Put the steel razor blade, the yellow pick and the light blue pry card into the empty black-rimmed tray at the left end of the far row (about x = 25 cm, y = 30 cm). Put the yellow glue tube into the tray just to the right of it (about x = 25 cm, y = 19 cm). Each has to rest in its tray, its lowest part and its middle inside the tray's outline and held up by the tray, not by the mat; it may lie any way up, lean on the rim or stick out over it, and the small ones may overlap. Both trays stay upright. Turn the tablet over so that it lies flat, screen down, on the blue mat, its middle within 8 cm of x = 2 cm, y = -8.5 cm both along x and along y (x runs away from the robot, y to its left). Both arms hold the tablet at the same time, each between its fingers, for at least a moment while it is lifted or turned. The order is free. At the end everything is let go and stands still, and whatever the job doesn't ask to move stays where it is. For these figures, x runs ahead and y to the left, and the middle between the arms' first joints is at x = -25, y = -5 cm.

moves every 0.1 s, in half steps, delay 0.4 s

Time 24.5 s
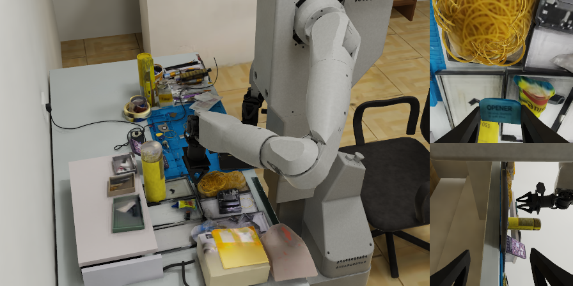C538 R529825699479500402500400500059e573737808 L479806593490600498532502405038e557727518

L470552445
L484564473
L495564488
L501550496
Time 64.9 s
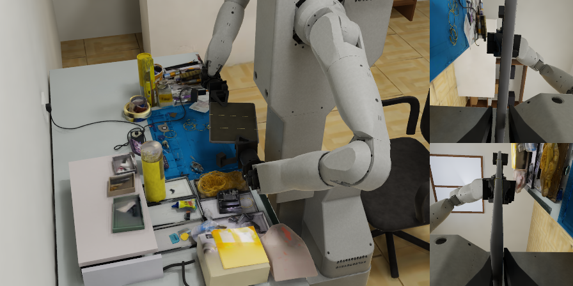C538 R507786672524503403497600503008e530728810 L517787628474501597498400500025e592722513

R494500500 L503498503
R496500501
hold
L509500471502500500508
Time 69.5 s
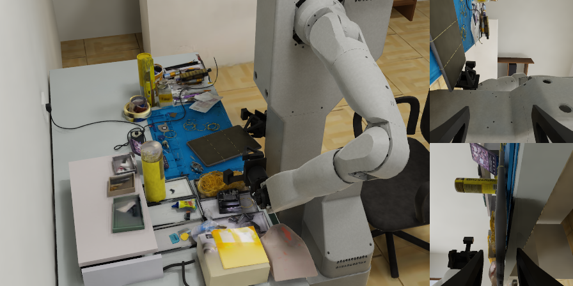C538 R525823682428500430499600500033e574749800 L523787607475501597499400501059e600710510

R524502518
R513500505
hold
hold
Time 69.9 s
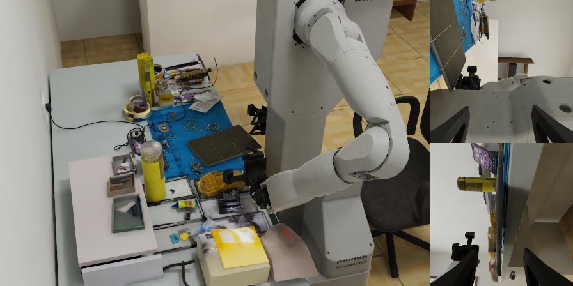C538 R533824691428500431500600501047e577744803 L523787607475501597499400501059e600710510

hold
hold
hold
hold
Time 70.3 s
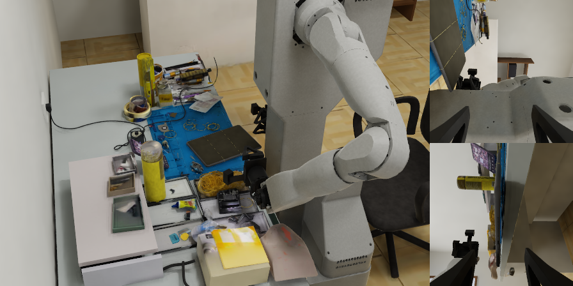C538 R536824693428501430500600501048e578743803 L523787607475501597499400501059e600710510

hold
hold
hold
hold
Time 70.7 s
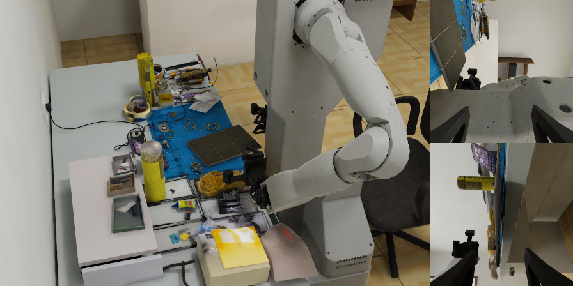C538 R536824693428501430500600501048e578743803 L523787607475501597499400501059e600710510

hold
hold
hold
hold
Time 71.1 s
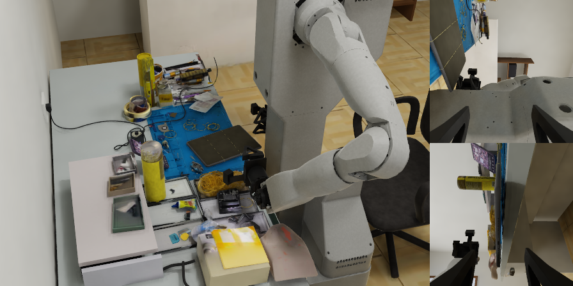C538 R536824693428501430500600501048e578743803 L523787607475501597499400501059e600710510

done
